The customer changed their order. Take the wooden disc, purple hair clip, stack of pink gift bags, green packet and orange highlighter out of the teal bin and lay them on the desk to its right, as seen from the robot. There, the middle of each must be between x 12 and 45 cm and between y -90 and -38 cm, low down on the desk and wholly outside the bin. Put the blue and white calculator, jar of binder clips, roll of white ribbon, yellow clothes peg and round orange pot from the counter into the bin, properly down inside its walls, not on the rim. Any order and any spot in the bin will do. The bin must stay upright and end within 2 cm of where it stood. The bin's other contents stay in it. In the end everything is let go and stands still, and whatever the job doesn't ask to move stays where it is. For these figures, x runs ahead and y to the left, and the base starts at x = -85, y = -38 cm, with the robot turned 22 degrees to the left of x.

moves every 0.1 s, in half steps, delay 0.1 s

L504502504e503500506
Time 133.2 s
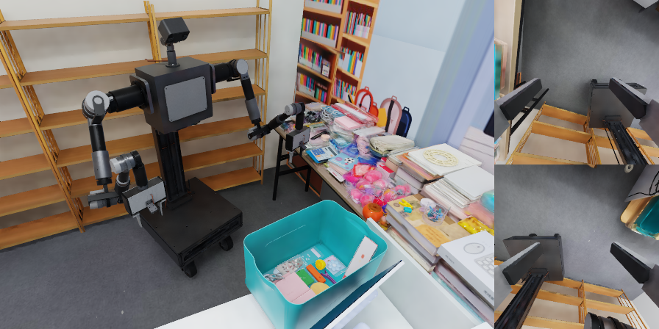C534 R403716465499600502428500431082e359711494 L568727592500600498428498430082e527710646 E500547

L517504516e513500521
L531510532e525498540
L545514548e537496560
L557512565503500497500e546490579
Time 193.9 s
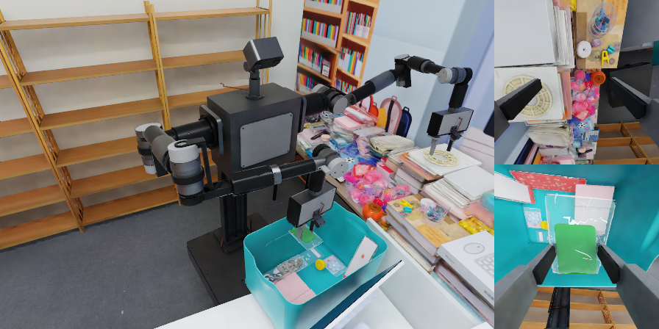C534 R543680410496600498419495442046e465604375 L692658498503600491405500468082e677595592 E500547

R397490414
R395498415
R395502415e374488477
R393504414e374488486
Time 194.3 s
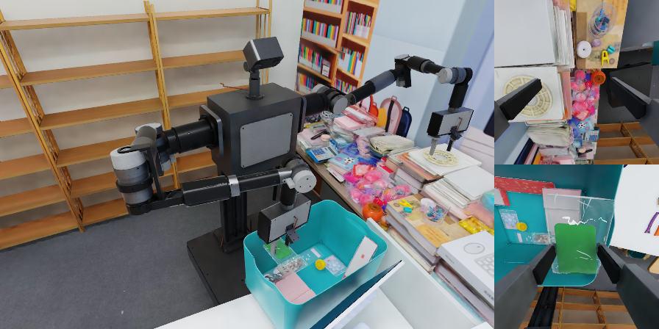C534 R520678392496600498419495442046e439602367 L692658498503600491405500468082e677595592 E500547

R393502414
R395510415
R396516413
R401528416
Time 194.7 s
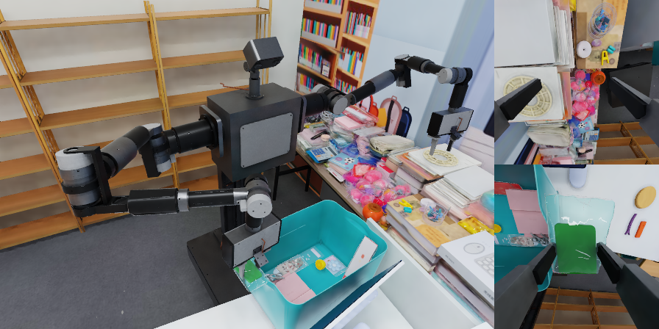C534 R498679374496600498419495442046e414602366 L692658498503600491405500468082e677595592 E500547

R404538415
R408550416
R416560418e430520517
R418566419e441520517
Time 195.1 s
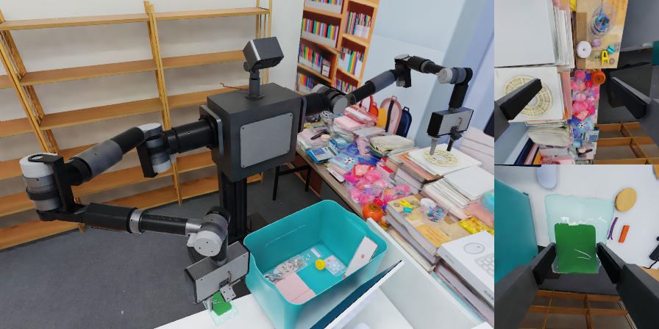C534 R478688356496600497419495441046e394608368 L692658498503600491405500468082e677595592 E500547

R420568418
R420572418
R420572418
R419570420
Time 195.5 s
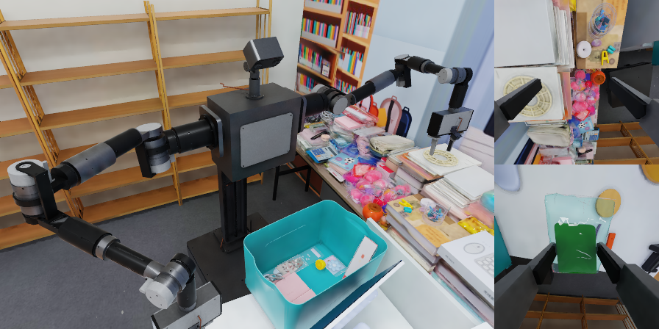C534 R462703338496600497419495441046e383613371 L692658498503600491405500468082e677595592 E500547

R419570420
R421572421
R421572421
R421570421
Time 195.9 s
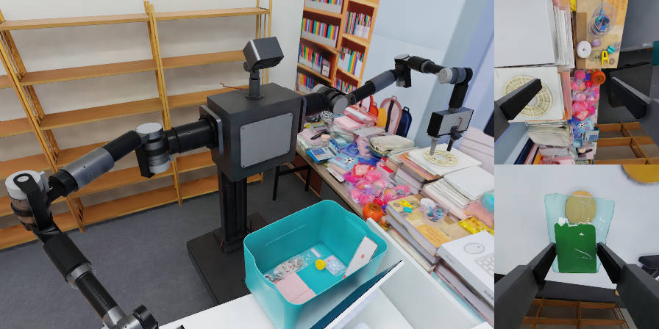C534 R445718319496600497419495441046e379620372 L692658498503600491405500468082e677595592 E500547

R423570422
R439568438
R455566458
R477568480
